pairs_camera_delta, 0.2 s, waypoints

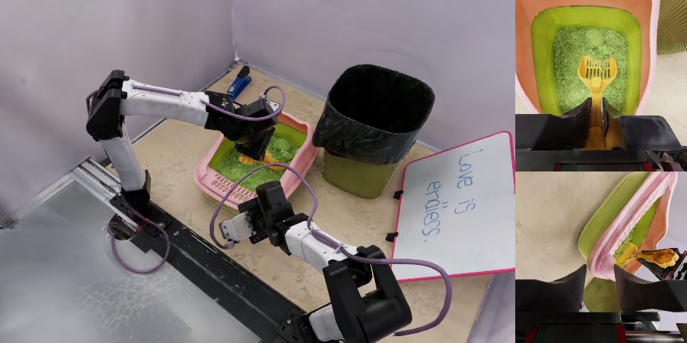R 22 97 1009, -34 -4 94, -34 -93 -16, 52. L 3 -49 1068, 36 9 93, 84 40 -37, 22. Camera 938, 0 -63 -78

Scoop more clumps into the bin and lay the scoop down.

R: position x=-1 y=-2 z=-1 rotation rx=+0.6 ry=-0.3 rz=+0.6 grip=-7 | L: position x=+1 y=+2 z=+6 rotation rx=+0.7 ry=+0.0 rz=-0.1 grip=-22
